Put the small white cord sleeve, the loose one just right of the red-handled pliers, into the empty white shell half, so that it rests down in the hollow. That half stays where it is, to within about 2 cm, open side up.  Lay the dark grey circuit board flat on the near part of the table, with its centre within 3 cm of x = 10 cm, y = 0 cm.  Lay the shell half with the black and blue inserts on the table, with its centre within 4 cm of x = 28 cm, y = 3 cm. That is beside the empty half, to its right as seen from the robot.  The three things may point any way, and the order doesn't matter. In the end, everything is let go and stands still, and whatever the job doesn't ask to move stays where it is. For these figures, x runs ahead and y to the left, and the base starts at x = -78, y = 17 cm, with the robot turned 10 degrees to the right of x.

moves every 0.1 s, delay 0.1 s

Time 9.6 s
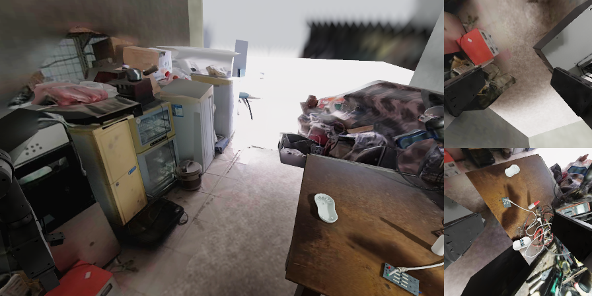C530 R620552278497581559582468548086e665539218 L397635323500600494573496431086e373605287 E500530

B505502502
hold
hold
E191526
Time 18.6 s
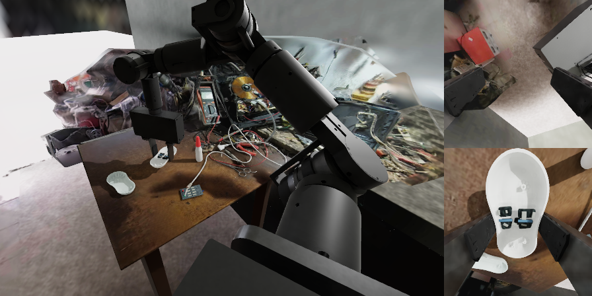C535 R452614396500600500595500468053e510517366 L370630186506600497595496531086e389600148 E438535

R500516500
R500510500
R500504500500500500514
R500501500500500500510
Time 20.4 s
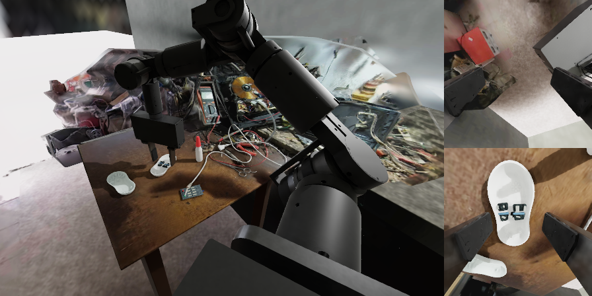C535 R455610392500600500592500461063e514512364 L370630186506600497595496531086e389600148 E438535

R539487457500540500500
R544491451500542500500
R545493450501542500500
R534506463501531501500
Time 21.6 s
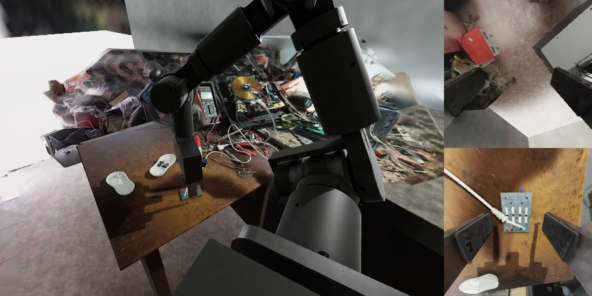C535 R479615365500600500535500406063e527494347 L370630186506600497595496531086e389600148 E438535

R501505501
R501511502
R501512502
R500511501
R500508500
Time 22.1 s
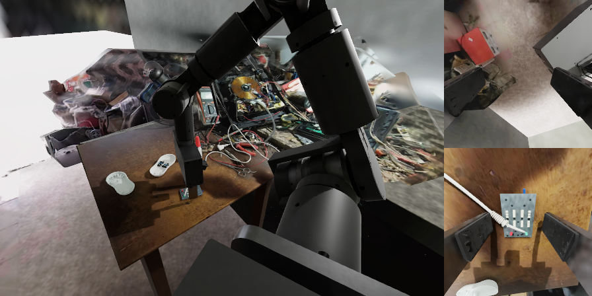C535 R479619366500600500535500406063e525495348 L370630186506600497595496531086e389600148 E438535

R501506500
R500503500500500500495
R500501500500500500495
R500500500500500500492
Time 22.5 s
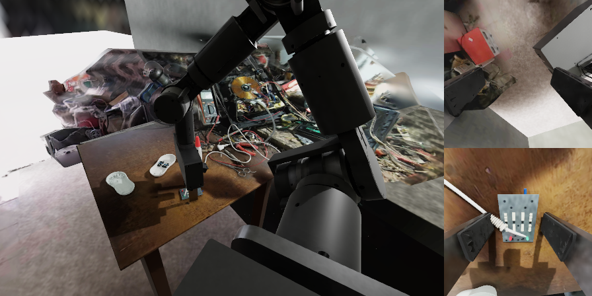C535 R479620366500600500535500406059e524496348 L370630186506600497595496531086e389600148 E438535

R500500500500500500492
R500500500500500500492
R500500500500500500492
R500500500500500500492
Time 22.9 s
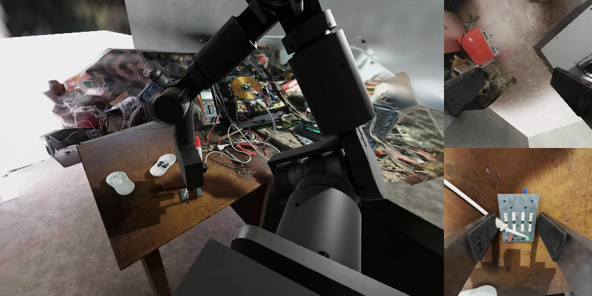C535 R479620366500600500535500406047e524496348 L370630186506600497595496531086e389600148 E438535

R500500500500500500492
R500501500500500500492
R500500500500499500495
R500500500500500500495
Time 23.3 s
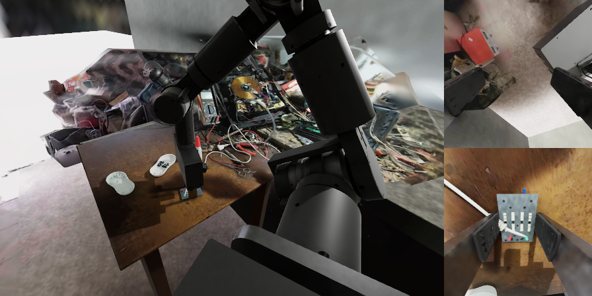C535 R479620366500600500535500406043e524495348 L370630186506600497595496531086e389600148 E438535

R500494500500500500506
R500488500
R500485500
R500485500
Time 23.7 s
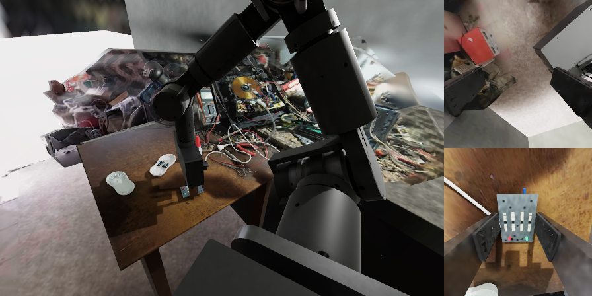C535 R480617366501600501535500406043e525495348 L370630186506600497595496531086e389600148 E438535

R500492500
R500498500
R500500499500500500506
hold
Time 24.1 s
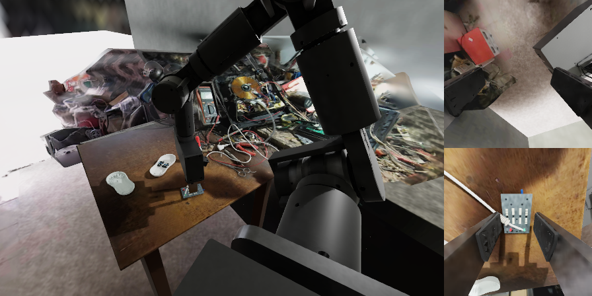C535 R480615366501600501535500406038e527494347 L370630186506600497595496531086e389600148 E438535

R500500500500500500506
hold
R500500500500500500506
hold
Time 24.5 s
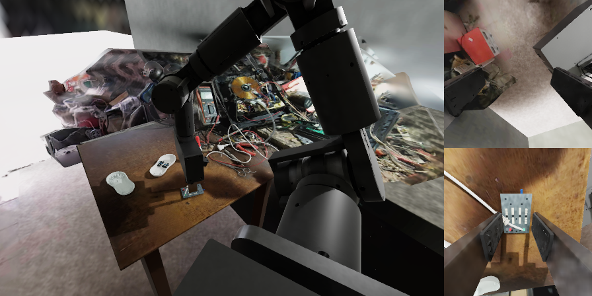C535 R480615366501600500535500406034e527494347 L370630186506600497595496531086e389600148 E438535

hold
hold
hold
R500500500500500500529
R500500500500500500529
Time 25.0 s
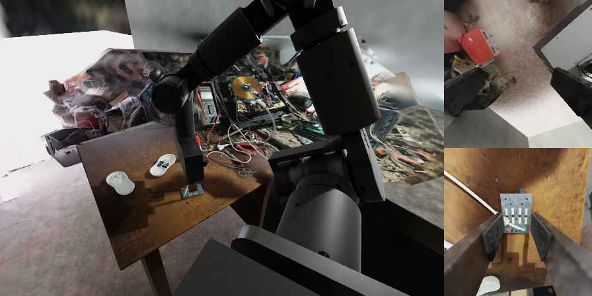C535 R480615366501600500535500406052e527494347 L370630186506600497595496531086e389600148 E438535

R500500500500500500509
hold
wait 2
R500506500
R500512501
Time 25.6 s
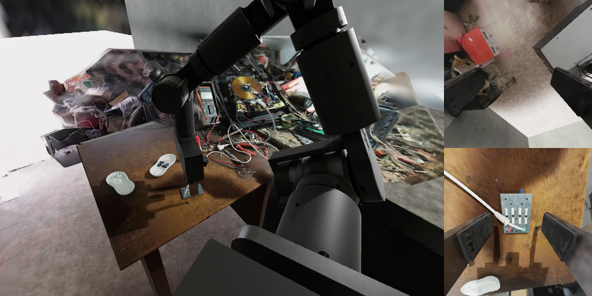C535 R479615366500600501535500406061e526494347 L370630186506600497595496531086e389600148 E438535

R500513501
R500512500
R500509500
R500507500
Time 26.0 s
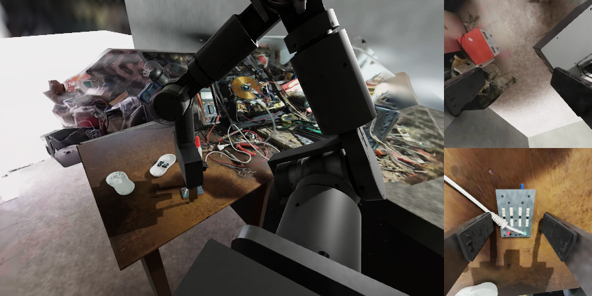C535 R479620366500600500535500406061e524495348 L370630186506600497595496531086e389600148 E438535

R500504500500500500495
R500501500500500500495
R500500500500500500492
R500500500500500500492
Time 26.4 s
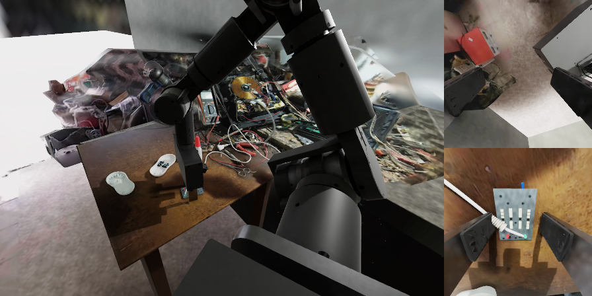C535 R479621366500600500535500406053e523496348 L370630186506600497595496531086e389600148 E438535

R500500500500500500492
R500500500500500500492
R500500500500500500492
R500500500500500500492
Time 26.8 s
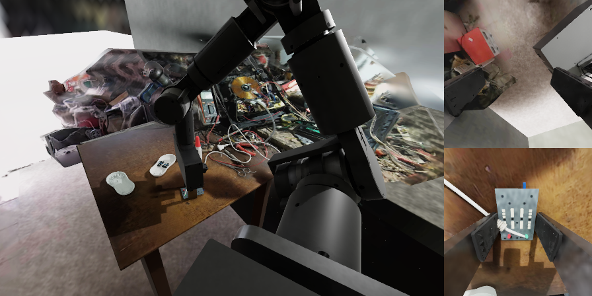C535 R479621366500600500535500406044e523496348 L370630186506600497595496531086e389600148 E438535

R500500500500500500492
R500500500500500500495
R500500500500500500495
R500494500500500500506
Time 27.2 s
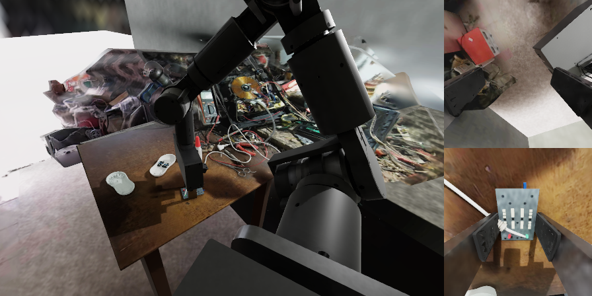C535 R479621366500600500535500406043e524496348 L370630186506600497595496531086e389600148 E438535

R500488500
R500485500
R500485500
R500491500
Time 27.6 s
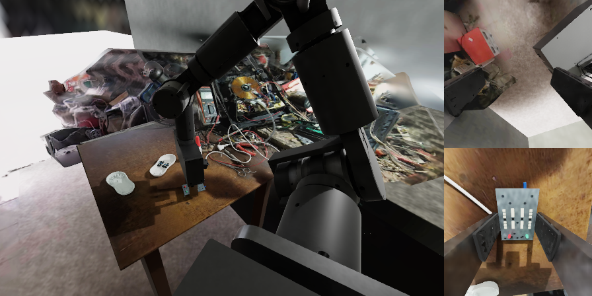C535 R480616367501600501535500406043e526494347 L370630186506600497595496531086e389600148 E438535

R500498500
hold
hold
R506498504500505500500
R512497507500510500500
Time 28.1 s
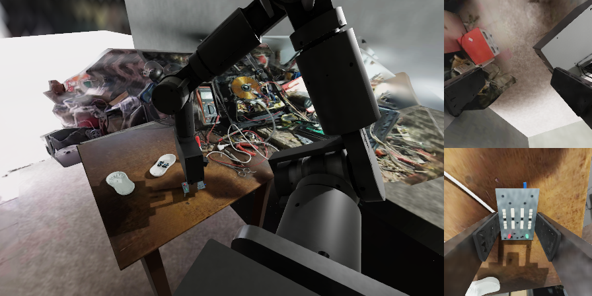C535 R480615367501600500534500406043e527494347 L370630186506600497595496531086e389600148 E438535

R521498513500520500500
R528500517500528500500
R521509512500517500500
R512518507500504500500
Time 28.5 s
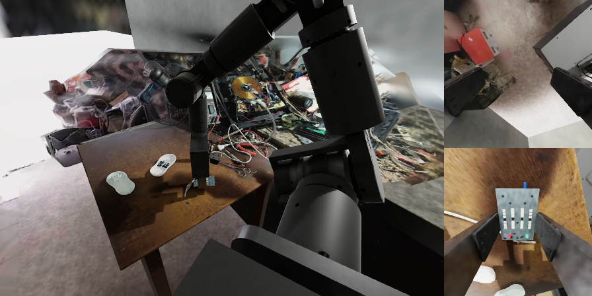C535 R489615373500600501503501400043e531492346 L370630186506600497595496531086e389600148 E438535

R505516503
R502511501
R500505500500500500514
R500501500500500500513
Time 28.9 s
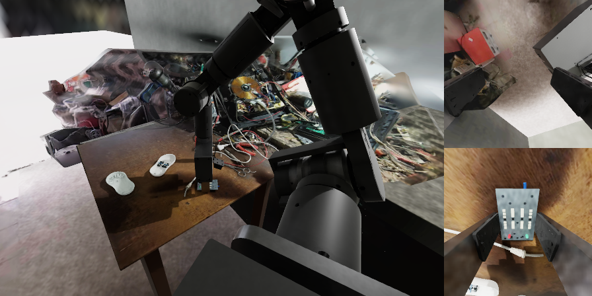C535 R490620373500600500504500400051e529493348 L370630186506600497595496531086e389600148 E438535

hold
hold
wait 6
R500494500
R500488500
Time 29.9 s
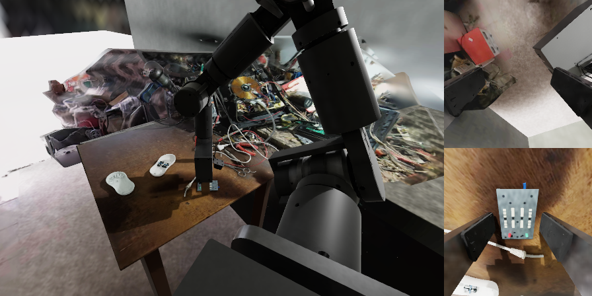C535 R490620372501600500504500400056e530493348 L370630186506600497595496531086e389600148 E438535

R500474502
R501462503
R510461521500505501495
R519465538500509501495
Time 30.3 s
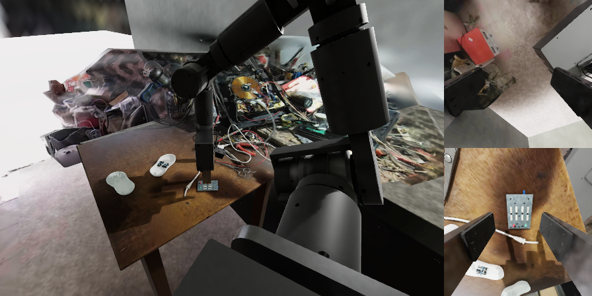C535 R492607376501600500501500400054e538491347 L370630186506600497595496531086e389600148 E438535

R526480550500511500492
R529493556500512500492
R531498557499513500492
R531498557499513500492
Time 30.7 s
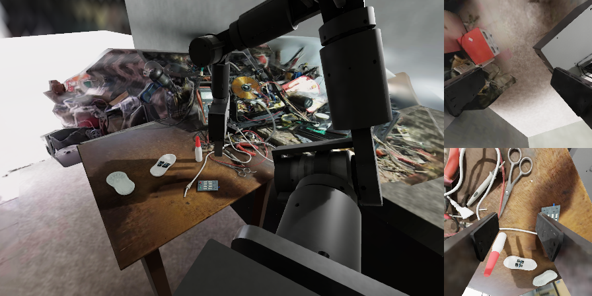C535 R504600399499600500484500401043e545494354 L370630186506600497595496531086e389600148 E438535

R531499557500513500492
R531499557500513500492
R531499557500512500492
R531500556499512499492
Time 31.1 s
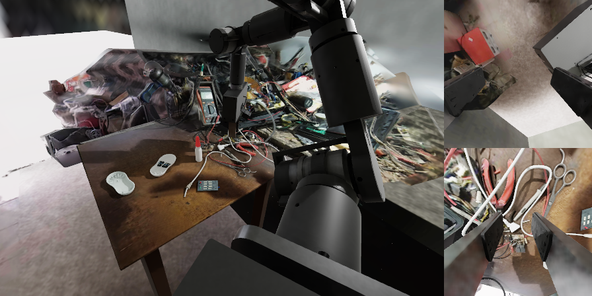C535 R515599420499600500468500405033e548501365 L370630186506600497595496531086e389600148 E438535

R524512542499509499492
R516525527500506500495
R507523512500503500500
R502517503
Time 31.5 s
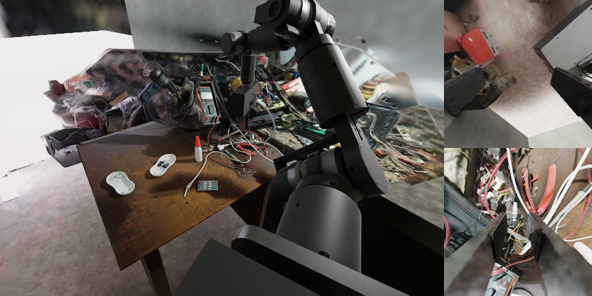C535 R524605436500600500457500410024e547510375 L370630186506600497595496531086e389600148 E438535

R501508500
R501502500
hold
hold
